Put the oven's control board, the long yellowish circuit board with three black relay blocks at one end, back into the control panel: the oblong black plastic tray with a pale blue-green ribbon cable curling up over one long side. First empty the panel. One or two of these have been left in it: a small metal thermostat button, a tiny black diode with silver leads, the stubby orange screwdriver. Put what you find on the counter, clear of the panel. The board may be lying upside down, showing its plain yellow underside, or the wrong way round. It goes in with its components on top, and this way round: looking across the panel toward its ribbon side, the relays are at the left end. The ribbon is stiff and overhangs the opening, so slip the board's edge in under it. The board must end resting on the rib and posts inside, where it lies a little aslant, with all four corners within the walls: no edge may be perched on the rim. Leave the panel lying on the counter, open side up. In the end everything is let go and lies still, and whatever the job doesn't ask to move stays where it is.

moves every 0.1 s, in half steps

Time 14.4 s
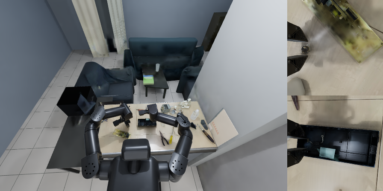C551 R522785402512599503489498599020e571707343 L451798395494599510451488586029e410690352

R483532494 L502444496500504500500
R487540495 L503430490498508502500
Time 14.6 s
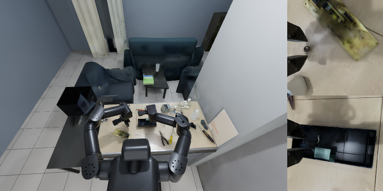C551 R520788402512599502489499599020e569709344 L451793394493599510453488587029e409687352

R498542496 L508434477498516502533
R500542496 L512444464498524504533e501438490
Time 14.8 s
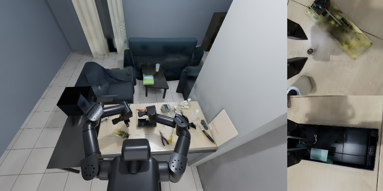C551 R520791402512599502490499599020e568710344 L452788392493599509457489589038e409684351

R502536498 L510464449495532507524e507442491
R502532498 L506476443495536511508
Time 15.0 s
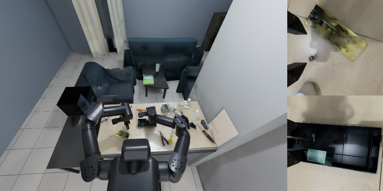C551 R520796402512599502490499599020e568713343 L453784385491599507470490595061e410677350

R500526498 L509488437495538509500
R498522498 L511494436493538509500
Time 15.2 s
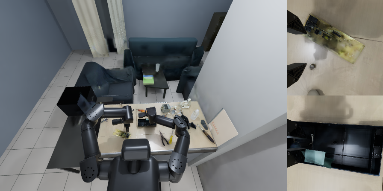C551 R521798402512599502490499599020e567714343 L454783380490599507480491598061e410676350

R498518498 L510498441493538509500e524466495
R500516500 L508502447495538509500e528464495
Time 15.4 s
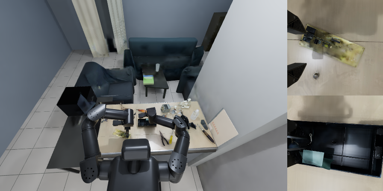C551 R521799401512599502490499599020e567715343 L456784373488599505494494600061e412673350

R498508500502500500480 L501502458497538512500
R498502498502500500480 L504504463495538511500
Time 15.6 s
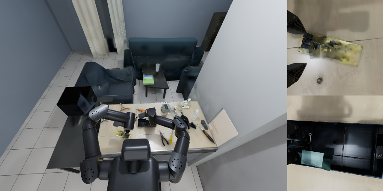C551 R521800402512599502490499599009e567715343 L456784368484599506512496599061e415670349

R498500498500498500488 L507506469495538511500
R500502500500500500494 L503506475497538512500
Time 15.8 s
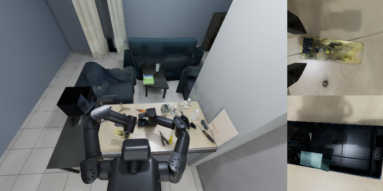C551 R521800401512599502490499599006e567715343 L457785365481598507525498597061e418669349

R500500500500500500494 L501502488499524506500
R500500500500500500494 L498500496498506502500
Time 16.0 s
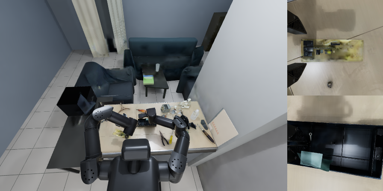C551 R521800401512599502490499599006e567715343 L457785364480598507532499595061e420668349

R502494500
R502486500
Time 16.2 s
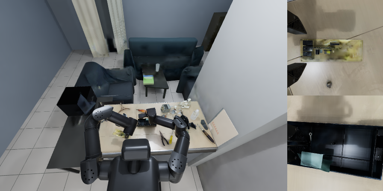C551 R521800401512599502490499599006e567715343 L457785364480598507531499595061e420668349

R506466501
R508448503
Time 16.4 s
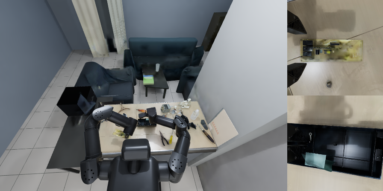C551 R522797401512599502490500599006e569713343 L457785364480598507531499595061e420668349

R509438505 Le492510503
R505440506 Le492512503
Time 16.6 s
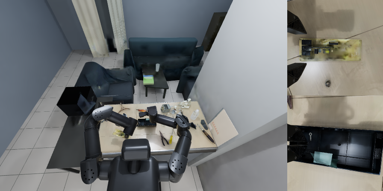C551 R523791401512599502490500599006e570710343 L456785364479598508531499595061e419668349

R503454506 L504500496
R500462504
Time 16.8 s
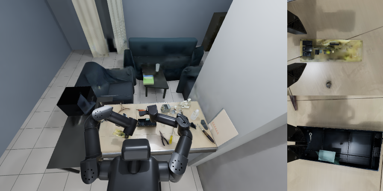C551 R523787401513599502490499599006e571708343 L456785364479598507531500595061e419669349

R500466502
R500468504
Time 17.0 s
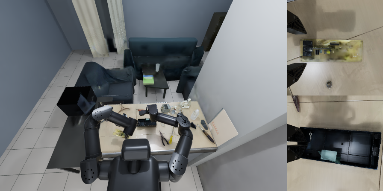C551 R523784401513599502489499599006e572707343 L456785364480598507531500595061e419669349

R498474502
R498478502
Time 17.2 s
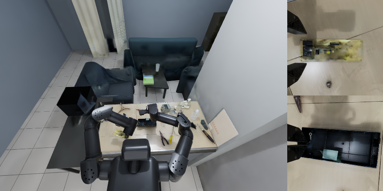C551 R523782401513599502490499599006e572705343 L456785364480598507531499595061e419669349

R498482502
R500482502
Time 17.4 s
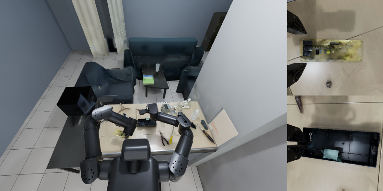C551 R523781401513599502490499599006e572704343 L456785364480598507531499595061e419669349

R498484500e502476504
R498484502e500474504
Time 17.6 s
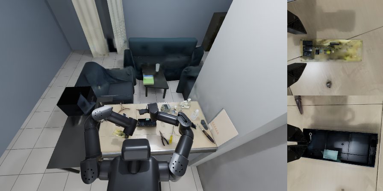C551 R523780401512599502490499599006e572703343 L456785364480598507531499595061e419669349

R503482506
R500490502
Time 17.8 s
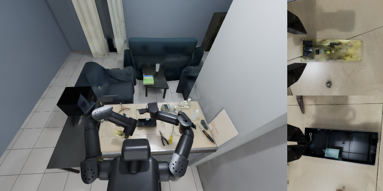C551 R523778402512599503490499599006e572701343 L456785364480598507531499595061e419669349

R498496498
R500498498
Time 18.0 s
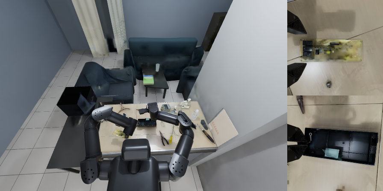C551 R523778401512599503490499599006e573701343 L456785364480598507531499595061e419669350

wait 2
R501500472499496508494 L500516500
R500504446500490514494 L498530500
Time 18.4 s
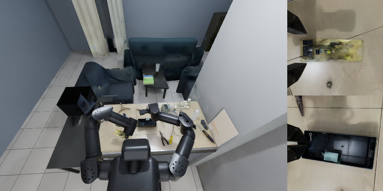C551 R523778398509600503487498599006e576702341 L457787364480598507531499595061e419670350

R501510434502490514494 L496536500
R498514428502490514494 L494536499
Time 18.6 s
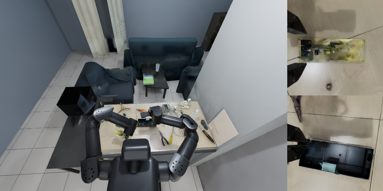C551 R523779391504600504484497599006e582703337 L456790364480598507531499595061e419673351

R496514426502490514494 L494536499
R499508454501494508494 L496522498
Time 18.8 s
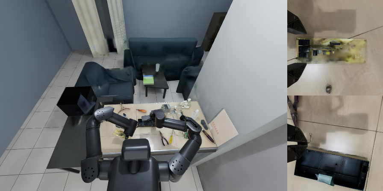C551 R523781384500600504481496598006e587705333 L456793364480598507531500595061e420675351

R497510454503492508494 L498516500
R494514442507490509494 L498518502
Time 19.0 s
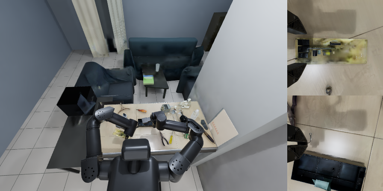C551 R523781380497600507478493597006e591706330 L456794364480598507531499595061e420676352

R496518426507490511494 L496522500
R497512452505494508494 L498514500
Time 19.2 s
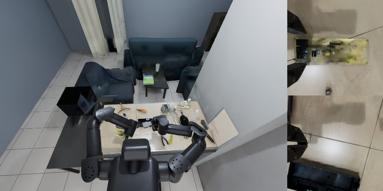C551 R522783373493599509475490596006e595708326 L455796364480598507531500595061e420678352

R497514454505492506494 L498512502e496520504
R492518447509490507494 L498514502e494522505
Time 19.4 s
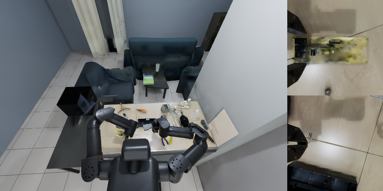C551 R522784369490599512473486595006e597709323 L455797364479598508532499595061e420679352

R493524436507490507494 L498516496
R495536440507490507494e525526453 L500510500498500500465
